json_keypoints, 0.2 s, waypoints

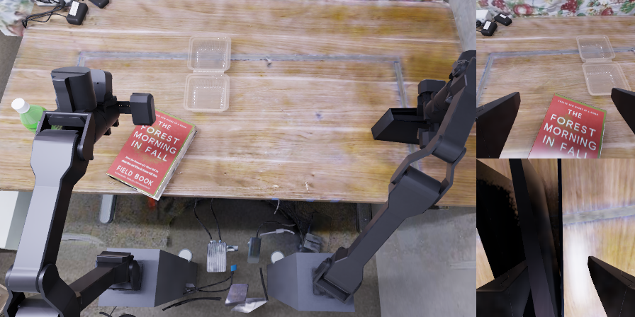R 393 -503 107, 2 -9 -100, -99 13 -3, 51. L 367 240 266, 77 -3 -64, -2 -100 2, 86. Camera 3 -24 882, 35 1 -94, 2 -100 0
{"right": {"points": [390.4, -492.3, 226.1, 428.2, -507.8, 107.8, 358.0, -498.9, 105.4]}, "left": {"points": [275.2, 243.3, 343.5, 366.2, 187.2, 267.5, 367.8, 293.1, 265.1]}}

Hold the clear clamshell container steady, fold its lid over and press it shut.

{"right": {"points": [378.8, -473.7, 279.6, 429.8, -495.5, 167.5, 360.3, -490.2, 157.0]}, "left": {"points": [324.3, 231.3, 315.2, 414.7, 174.2, 239.2, 417.5, 280.1, 236.8]}}
